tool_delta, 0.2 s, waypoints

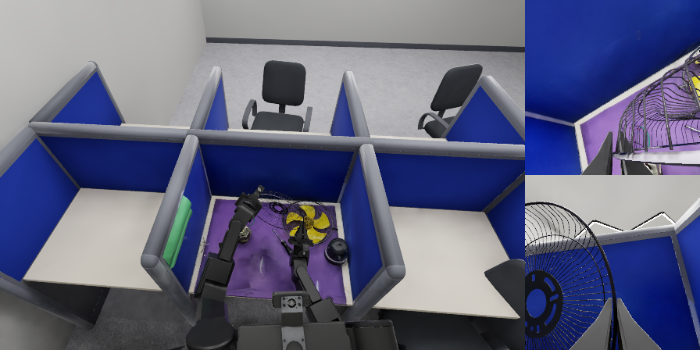R 175 1065 624, 12 -59 80, 99 13 -5, 4. L -49 1004 717, 13 57 81, 82 40 -42, 6. Camera 1304, 0 76 65, 100 0 0

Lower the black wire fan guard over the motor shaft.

R499502501499500499496 L499499500501499499534
